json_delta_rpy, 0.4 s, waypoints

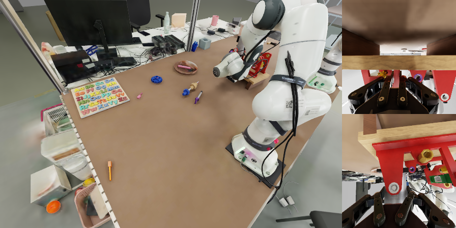R 526 -102 193, 5 94 -35, -99 10 12, 65. L 391 -34 119, -11 -99 -12, 99 -11 0, 19. Camera 4 1086 669, 47 -45 -76, -62 -78 7

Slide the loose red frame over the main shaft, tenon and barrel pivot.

{"right": {"position": {"x": -0.1, "y": 0.1, "z": 0.0}, "grip": 0.28}, "left": {"position": {"x": -0.7, "y": -4.1, "z": -1.1}, "rotation": {"roll": -0.4, "pitch": 0.2, "yaw": -0.3}, "grip": 0.00}}
